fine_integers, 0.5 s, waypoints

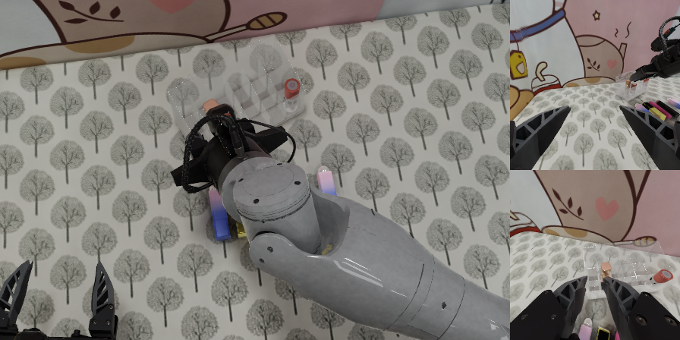R 531 -3 103, 74 24 -63, 27 -96 -4, 27. L 363 194 135, 96 -17 -24, -18 -98 -2, 79. Camera 150 -5 952, 35 -5 -93, -15 -99 0
53102,-268,10315,-26834,-3420,-12623,2745,36304,19359,13474,23911,-2410,18749,7880

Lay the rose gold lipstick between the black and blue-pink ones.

54504,-2575,11280,-26195,-5459,-12808,2632,36304,19359,13474,23911,-2410,18749,7880
